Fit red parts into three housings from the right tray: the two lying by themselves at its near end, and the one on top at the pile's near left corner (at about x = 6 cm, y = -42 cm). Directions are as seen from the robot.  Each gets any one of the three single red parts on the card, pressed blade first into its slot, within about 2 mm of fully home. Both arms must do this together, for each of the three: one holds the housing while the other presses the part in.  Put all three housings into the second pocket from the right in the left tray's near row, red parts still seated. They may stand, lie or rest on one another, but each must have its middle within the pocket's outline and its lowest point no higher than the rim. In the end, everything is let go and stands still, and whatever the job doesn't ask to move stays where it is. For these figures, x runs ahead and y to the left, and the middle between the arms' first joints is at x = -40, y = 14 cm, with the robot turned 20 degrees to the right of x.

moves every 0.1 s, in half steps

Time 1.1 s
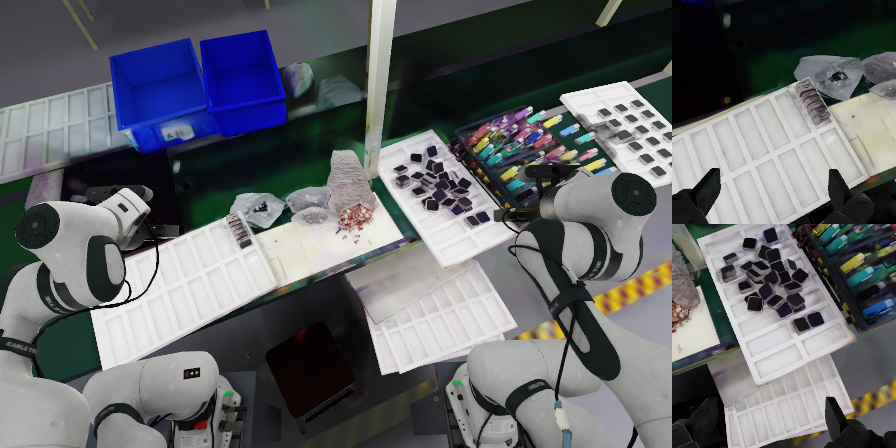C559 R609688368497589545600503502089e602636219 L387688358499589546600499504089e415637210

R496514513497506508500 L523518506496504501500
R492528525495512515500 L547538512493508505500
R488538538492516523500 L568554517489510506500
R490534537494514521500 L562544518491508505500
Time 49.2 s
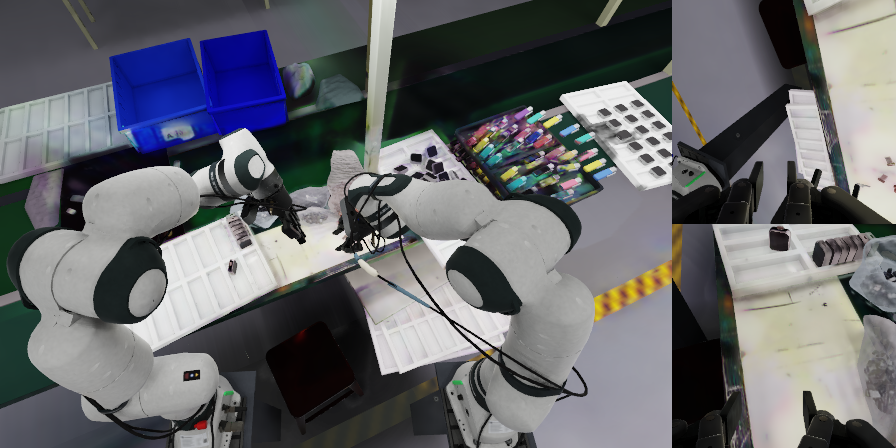C559 R497755387437578497483491598055e568621311 L472728374541583462493544589024e410615300

R587488512502494488500 L529530533502506523500
R571488510501496492500 L523526530501504518500
R573488510499496492500 L527526531503504519500
R577488511500496490500 L527530533503506521500
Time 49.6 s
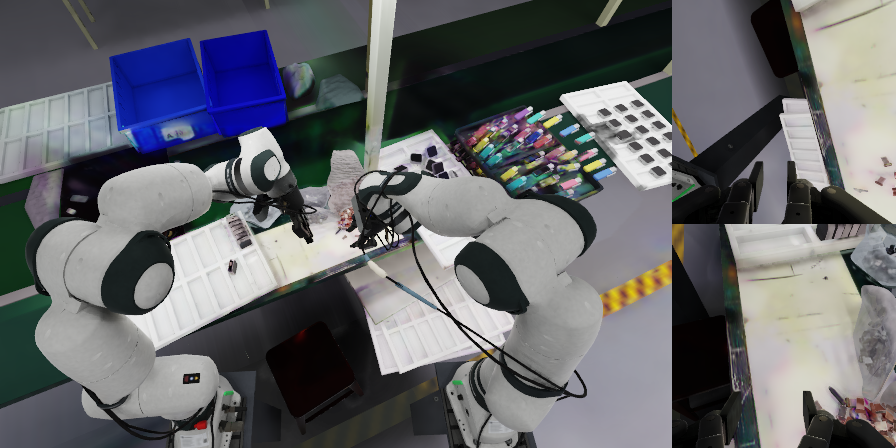C559 R509755390444582497480490598055e571620311 L477732377533587463494541591024e412617305

R585488512500496488500 L531532535506506523500
R568488507499496492500 L525526531505504519500
R570486507499496492500 L529528533505504517500
R574488508500494490500 L529530535507504517500
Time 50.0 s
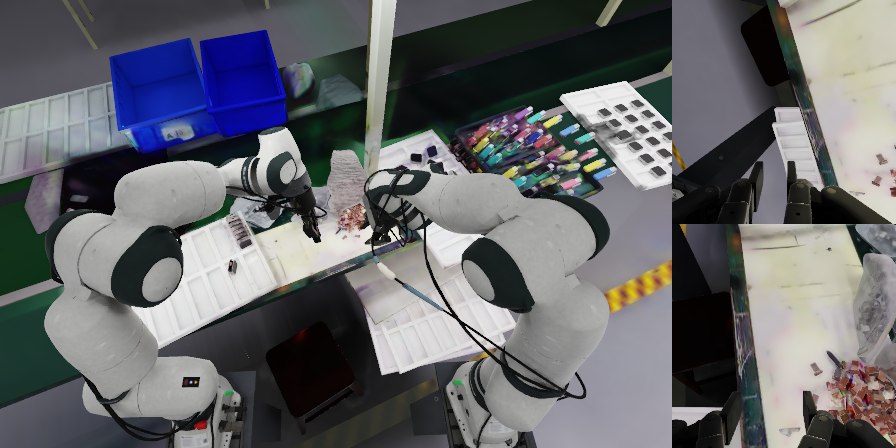C559 R521755393450587497477490597055e574619311 L483735379526590465496538593024e414619309

R586488510500494488500 L532534538509506520500
R568488507499496494500 L527530535507504517500
R570488507499496494500 L529530535507504517500
R574488506499496492500 L528532537509504518500
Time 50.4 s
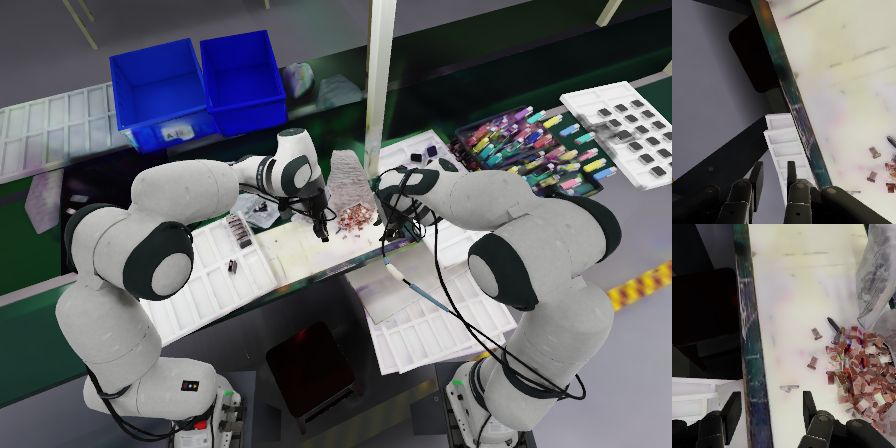C559 R532755396457590497474490596055e577618310 L489739381519593468498533594024e417622313

R584488510500494490500 L532536542511504518500
R566488505499496492500 L524530536510502516500
R568488507499496492500 L526532539510504516500
R574488506499496492500 L526534541512504516500
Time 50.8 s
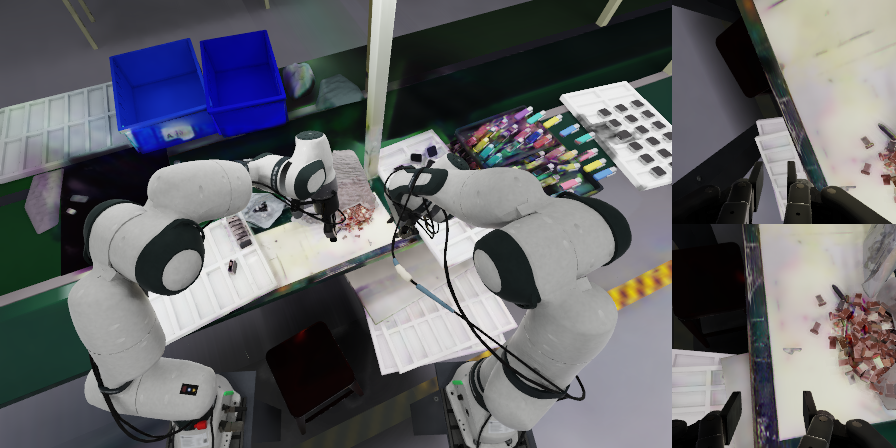C559 R544756399464593498470491595055e579617310 L495742384513595472501528596024e420625317

R584490510500494490500 L527538545515504517500
R568488507499496492500 L522534540512502514500
R570488507499496492500 L522536540512502514500
R574490508499496492500 L521538544514502514500
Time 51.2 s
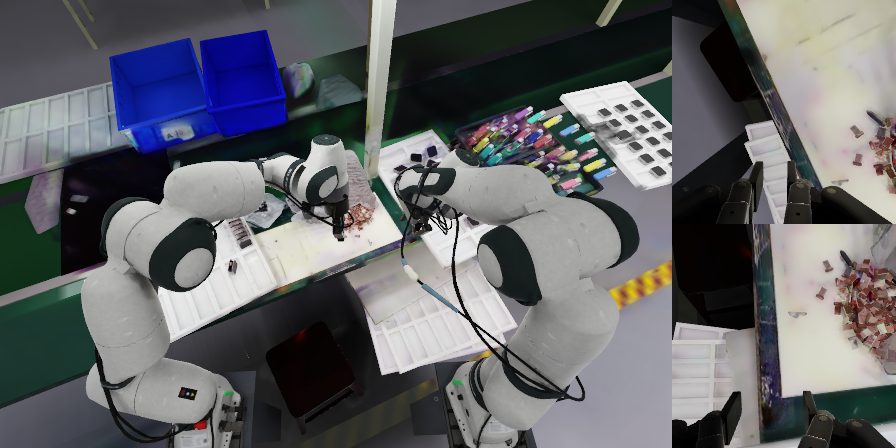C559 R556756401471596499467491594055e581617311 L500746386508597477505523597024e424628320

R584490510500496490500 L524542549516504515500
R568490507499496492500 L517536543514502512500
R571490510499496492500 L519540544514502512500
R575492510500494490500e526496502 L517542545516502511500
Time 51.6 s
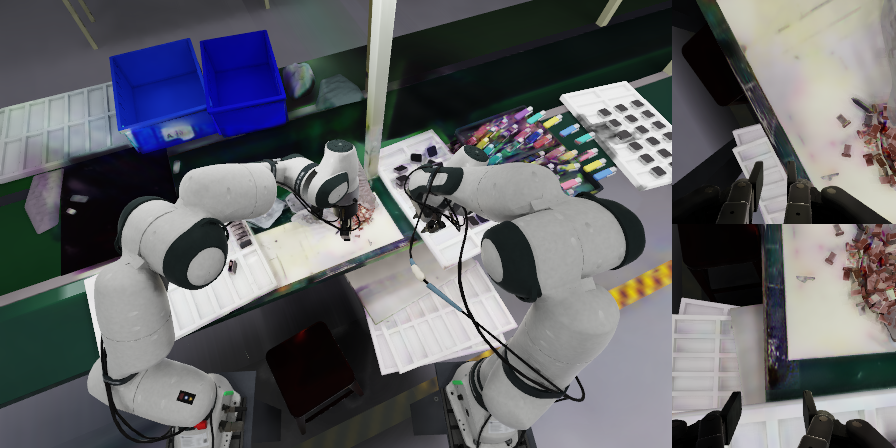C559 R566756403477597499465492593055e582617311 L505750389505598482508517598024e427631322

R585492514502494488500e526498504 L520546550518504511500
R569490513501496492500 L513540543514502510500
R570488518503498492500 L513544543515502509500
R572490520504496490500 L513546547517502509500
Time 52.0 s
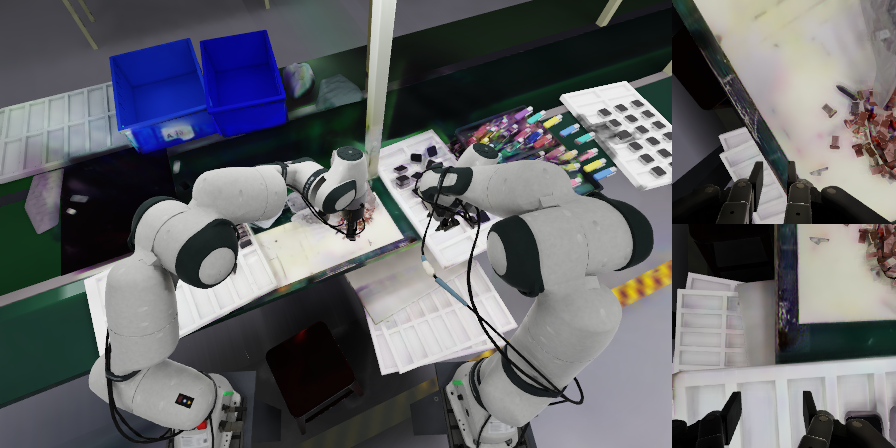C559 R579756405484599500462494592055e585617312 L510756392504599489513510599024e431635324

R583490524504494487500 L514552551519504509500
R570492520502494490500 L509544544515502509500
R575494523502494488500 L509548544513500508500
R581498527502492488500 L506550548511500506500
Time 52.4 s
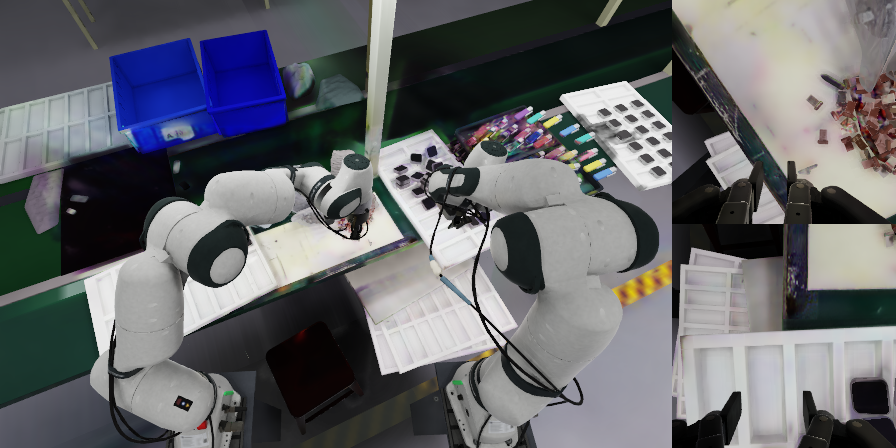C559 R590755407491600501460495591055e587617313 L514761395503600495517505598024e434638326

R594500532503492484500 L508556552513498506500
R579502527502492486500 L502548547511498508500
R580510531502494490500 L503552545507496507500
R582518534499496494500 L502554547507496507500
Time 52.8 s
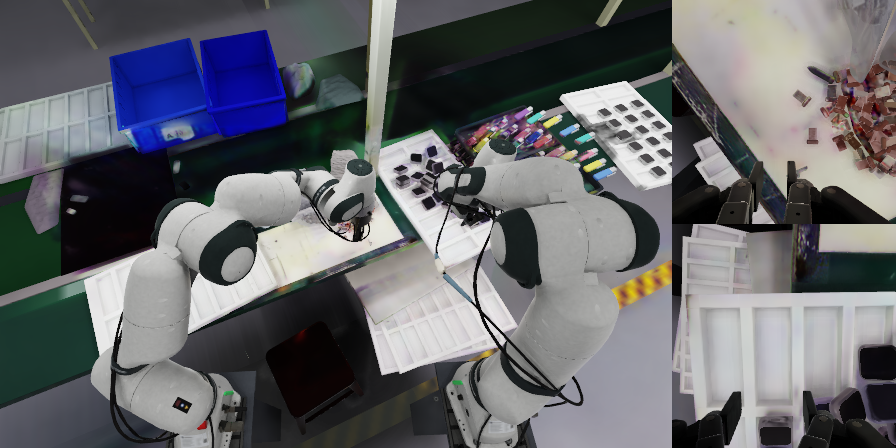C559 R601755410497600503457496590055e587617315 L516767398503600497519502598024e437643329

R589522537 L502556549505494507500
R577522535e502526549 L500550547505494507500
R561530536e501530553 L499548544505494507500
R541534535 L497544542507496507500
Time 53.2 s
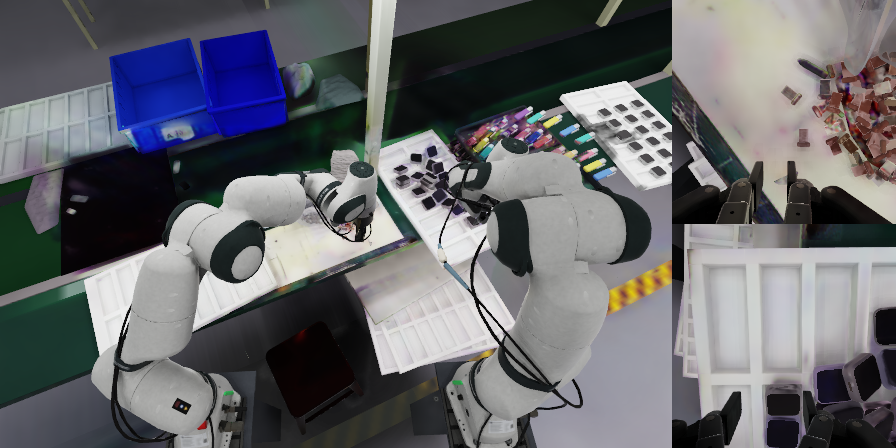C559 R612758413499600503457497590055e588620320 L518773401503600497518502598024e439648331

R529536533 L495540542507496507500
R523536532 L494536537507496509500
R519534530 L492530535505496509500
R518528527 L490526535505496509500
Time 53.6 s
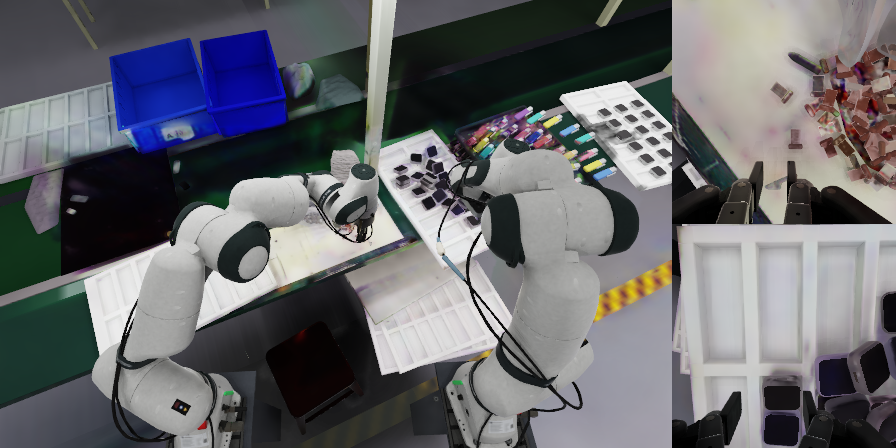C559 R616762415499600502457498590055e588623325 L519777403503600498518502598024e441651333

R516524525 L489524533505496509500
R515522523 L485524530505496509500
R513520522 L483524530505496509500
R513520522 L483522528505496509500
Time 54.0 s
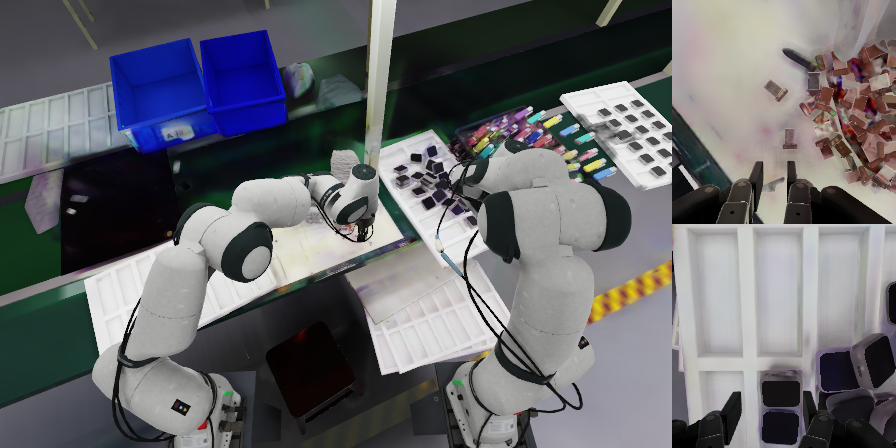C559 R618764416500600502457498590055e588625327 L520779404504600497518502598024e442653334

R509516520 L483520528505496509500
R507512517 L484516526505496509500
R503510517 L484514524505498509500
R502508514 L482512523505498509500
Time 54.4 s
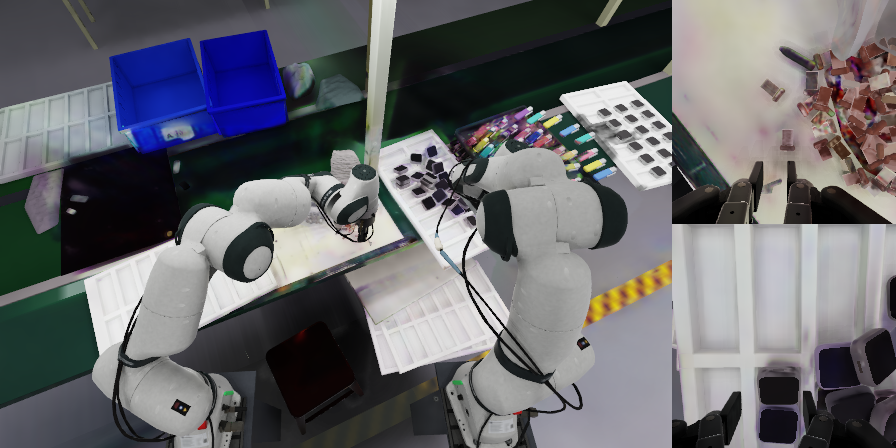C559 R619766418499600502457498590055e588626329 L520780404504600498518502598024e442655334

R500506512 L482512523505498509500
R501504506 L485510518505496509500
L488506510503496507500
L493502503
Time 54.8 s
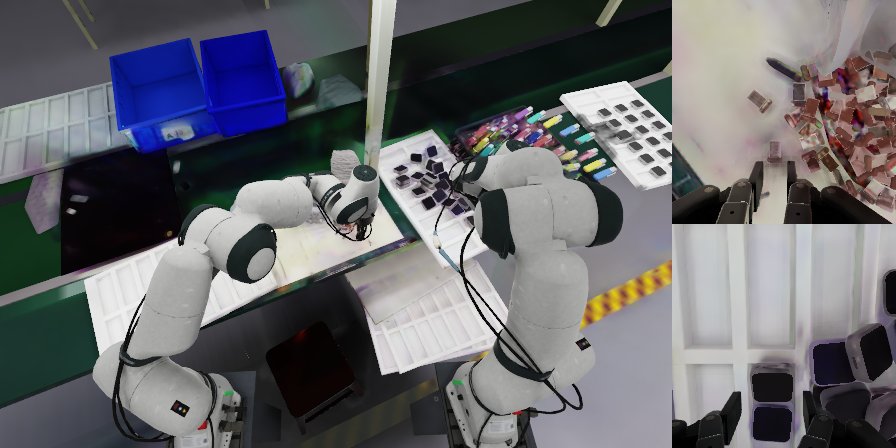C559 R619766419499600503456497590055e587627330 L518781407501600500517499599024e443656334

R497498495 L496498497
R497498495 L496498497
R497498495 L496498497
R499498496 L496498497
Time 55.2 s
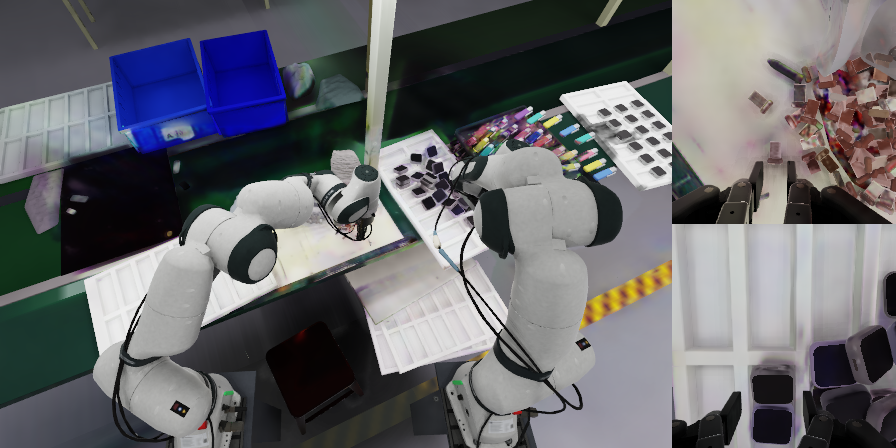C559 R619767419498600502456497590055e587627331 L518781407500600500516500599024e443656334

R498498498
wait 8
R500514498500500498500 L500502498
R502528498501502496500 L500504498
R504540499 L502506498
R506540499501502494500 L502506498
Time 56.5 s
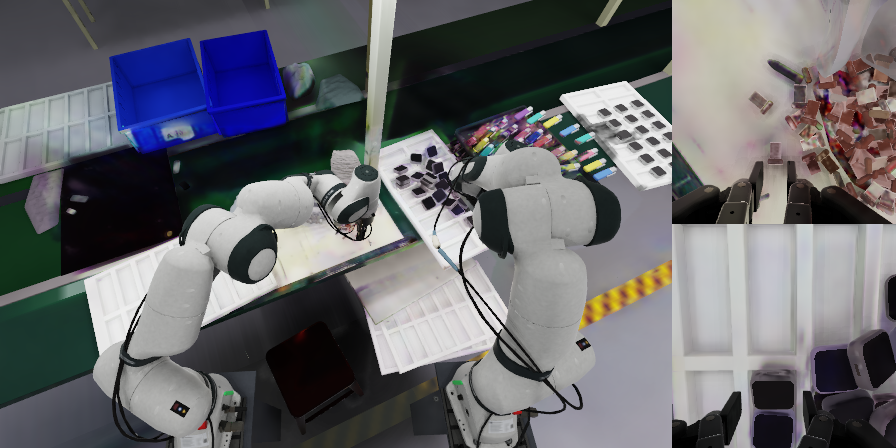C559 R618768418498600501457498590055e587628331 L518781407500600500516500599024e443656334

R510542502503502494500 L502506498
R511538506503500492500 L502508498
R511536506503500494500 L502510498
R511536508503500494500 L502510498
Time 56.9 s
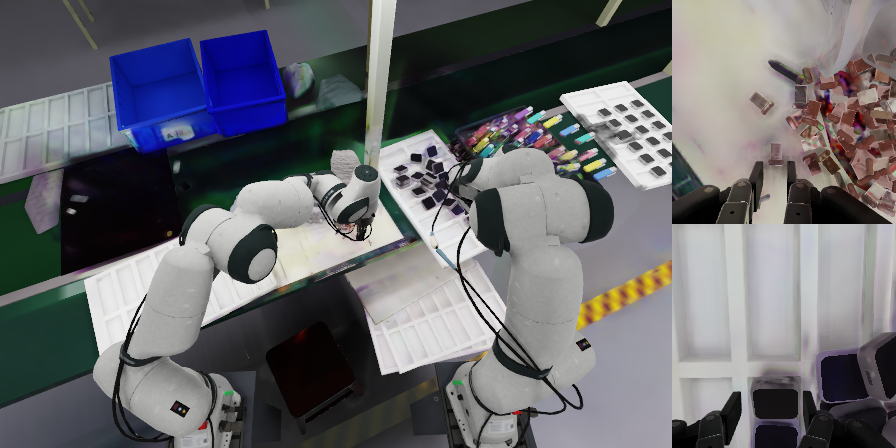C559 R618772418498600501457499590055e587629333 L518781407500600500516500599024e443656334

R511534508505500495500 L502510500
R511534510505500495500 L504508501
R511532510505500495500 L504508503
R511526510503498494500 L504506503
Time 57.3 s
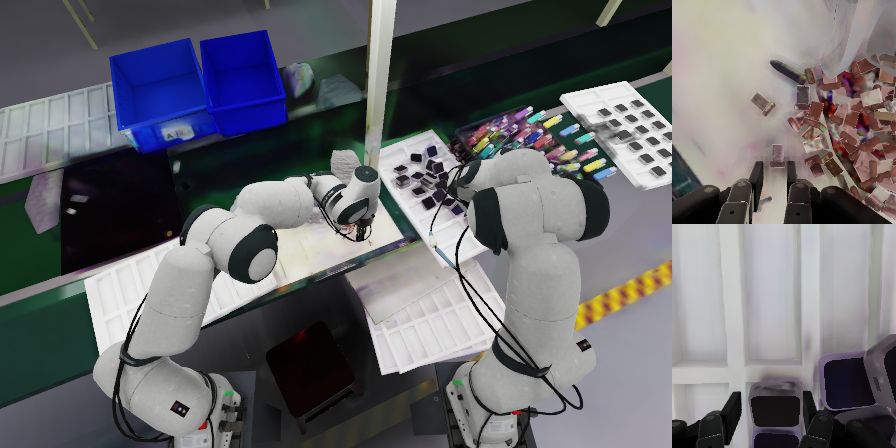C559 R618775418498600501458498591055e586631334 L518782407499600500516500599024e443656334

R511520510503498494500 L504506503
R513516510503498494500 L504504503
R510514512503498494500 L504504503
R510514512503500494500 L504504503
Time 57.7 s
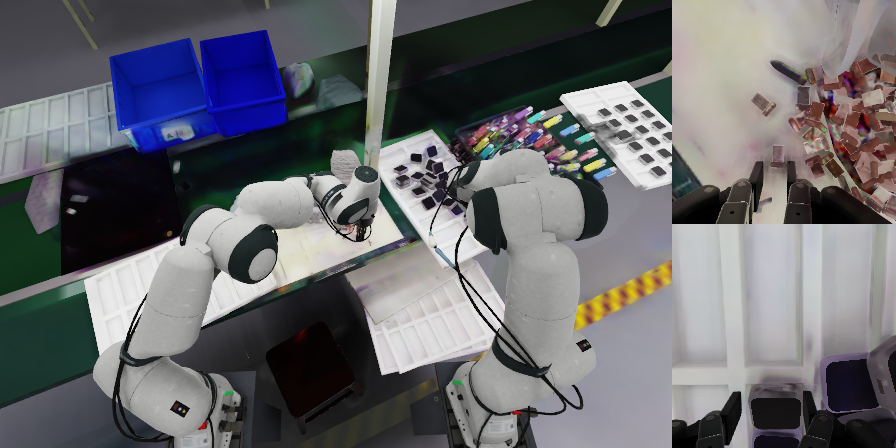C559 R618776418499600501458499591055e586631335 L518782407499600500516500599024e443657334

R511514510503500494500e505508509 L504504503
R511512508e505508509 L505502505
R507510505 L505502505
R508504503 L505500505
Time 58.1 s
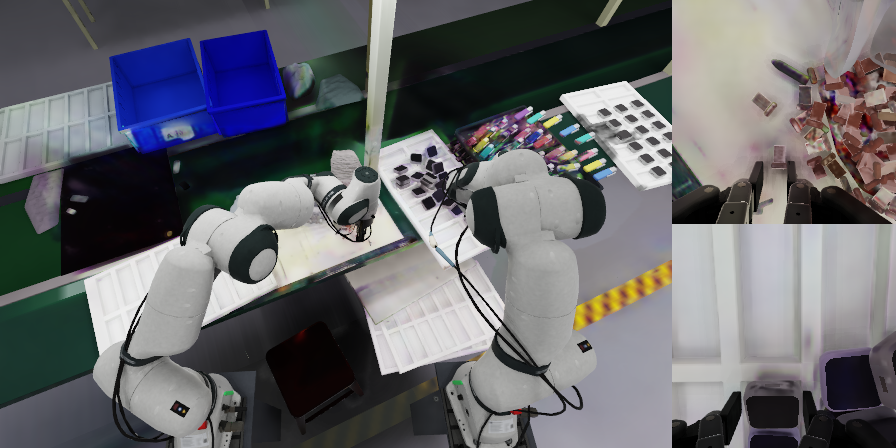C559 R619777419500600502457498590055e587632336 L518783406499600499516501599024e444657334

L505500507
L505500507
L503500505
R498498498
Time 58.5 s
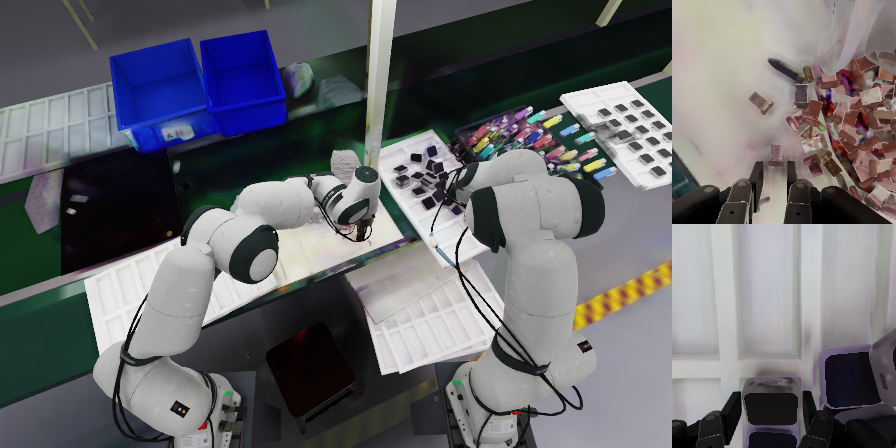C559 R620777419501600502457499590055e587633337 L518783407500600500516500599024e444657334

R498498498
R498498498
R498498498
R498498498
R498498498
R498498498
R498498498 L500504500498502500500
R497500495500498502500 L500508498
R497500495 L500508498
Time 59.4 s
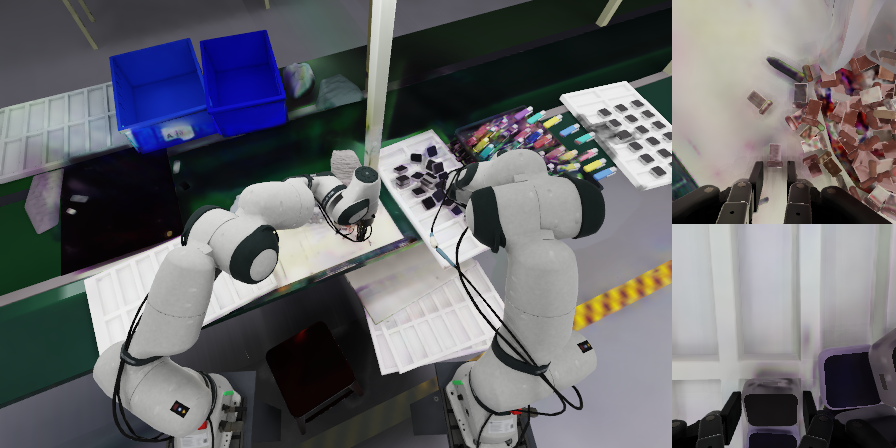C559 R620778419501600502458499591055e587633337 L518783407500600500516500599024e444657334

R499498496 L498506498
R498498498500498502460 L498504498500502500476
R498498498500498502460 L498504498500502500476
R499498496500498502460 L498504498498502500478
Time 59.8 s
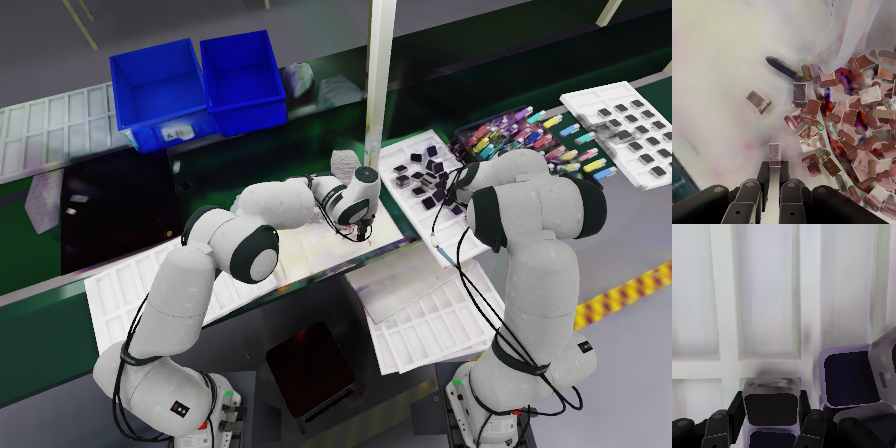C559 R620777419501600502458498591047e587633336 L518783407500600500516500599013e444657335

R496502497500498500460 L498504498498502500487
R496500497500498500460 L498504498498502500487
R498500498500498500460 L498504498498502500487
L498504498
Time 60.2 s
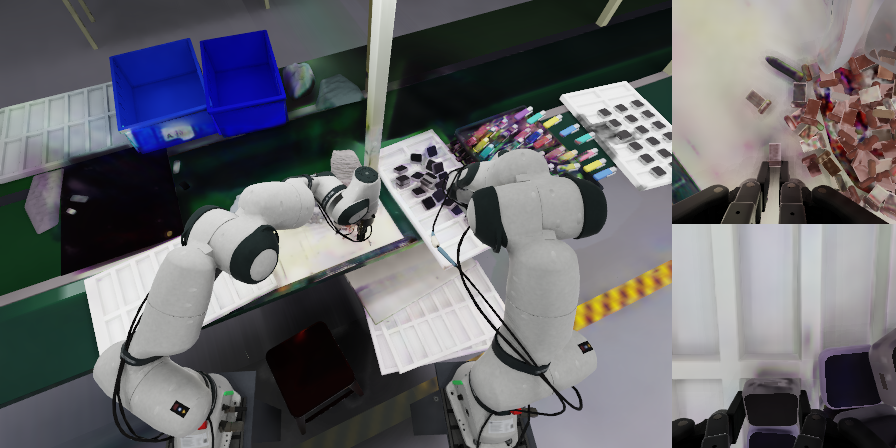C559 R620777419500600502457498590047e587633336 L518783407500600500516500599013e444657335

L498504498
L498504498
L498504498
R498480498 L498484498
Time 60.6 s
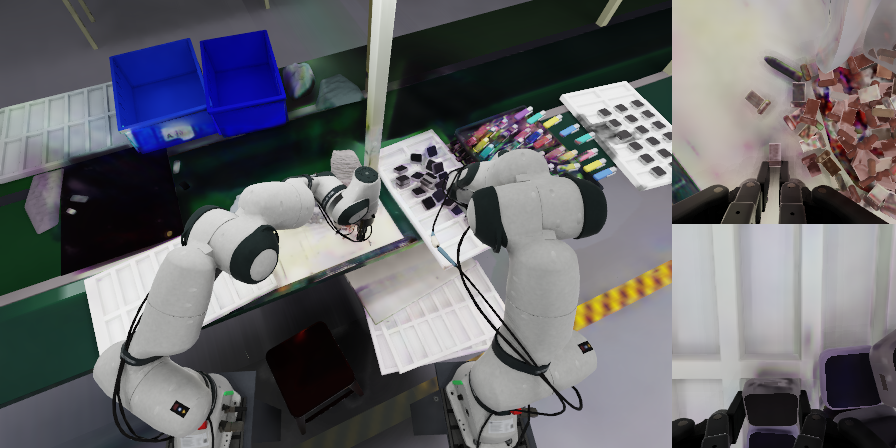C559 R620777419500600502457498590047e587632336 L518783407500600500517500599013e444657334

R498460498 L498464498
R498420498 L498424486
R499384496 L496386475
R497398495 L492390474
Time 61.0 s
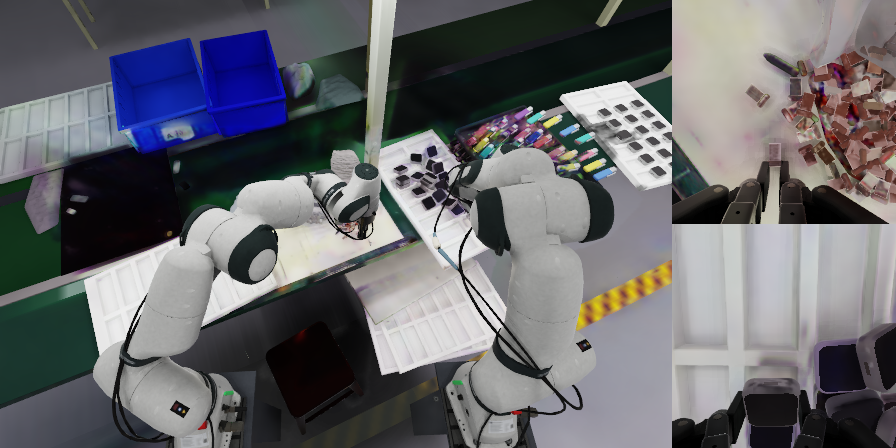C559 R620769420501600503455498589047e587629333 L520778408501600500517499599013e443655334

R495426493 L488410472
R496464487 L482442473
R502488486496506499490 L482466473
R504498488496506497490 L484478475
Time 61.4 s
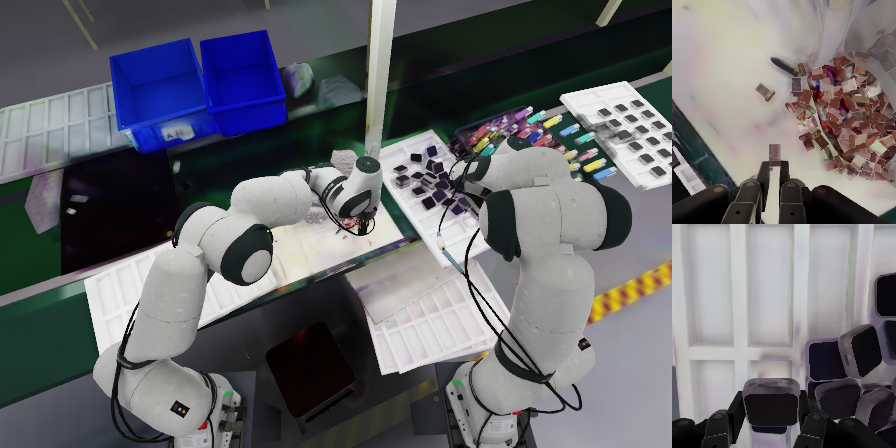C559 R619763419499600503455497589047e588625328 L520772406501600501517499598013e442650331

R505496493496504497490 L487478480
R505494497 L488476484
R502494500 L491476490
R502494502 L495484495
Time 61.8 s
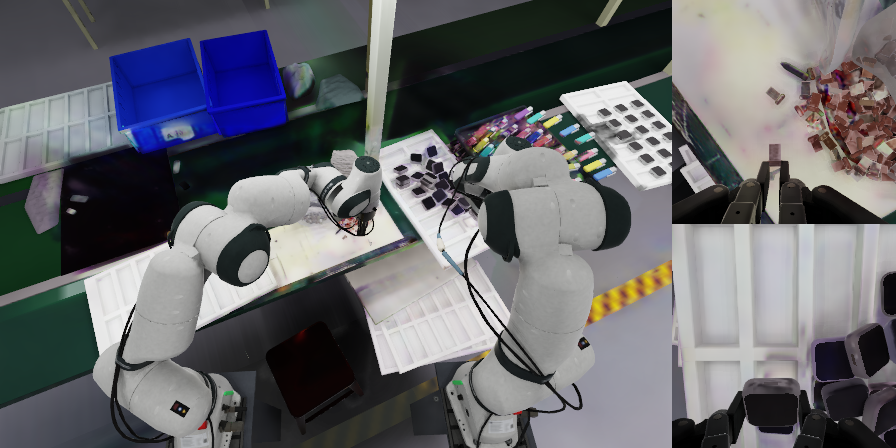C559 R619763418501600502457498590047e588625328 L518769404500600500517500598013e441648330

R499496504 L496492497
R499496504
R499496504 L502506500
R499498504 L504508503
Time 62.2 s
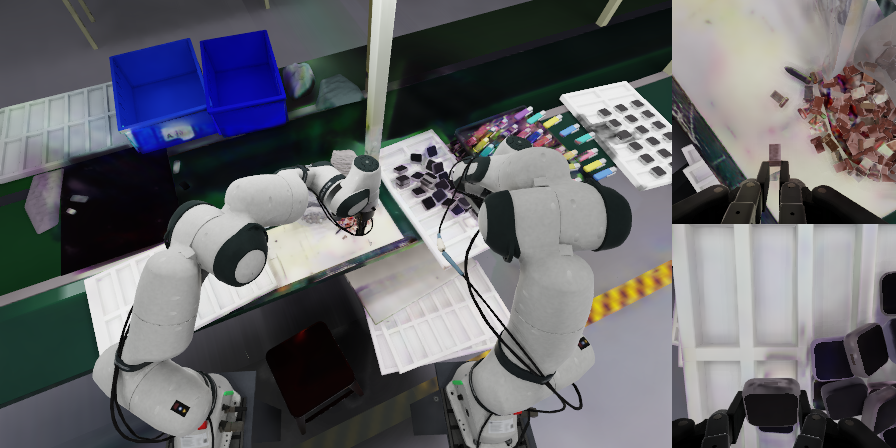C559 R619762418500600502457498590047e588625327 L517768404500600499517501598013e441647330

L506506503
L507504505
L507504505
L505504505
L505504505
L505504505
R461478506494506509490 L496474497492494499490
R417454509487510518490 L487442492482488497490
